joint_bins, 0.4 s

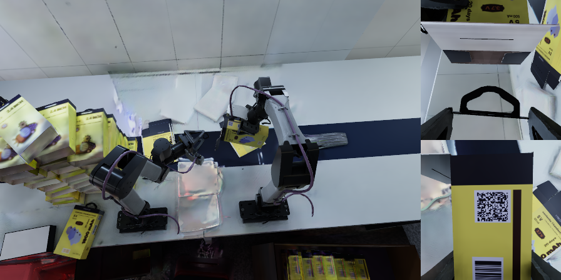R joints 1 90 79 -73 -25 -72, 295 -173 201, 8 42 -91, 96 -27 -3, 44. L joints -30 96 18 73 30 92, 284 -12 168, 51 -86 -8, -5 6 -100, 61. Camera -145 -22 968, 46 -3 -89, -8 -100 -1

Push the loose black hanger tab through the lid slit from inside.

128 128 128 128 128 128 95 128 128 128 128 128 128 160
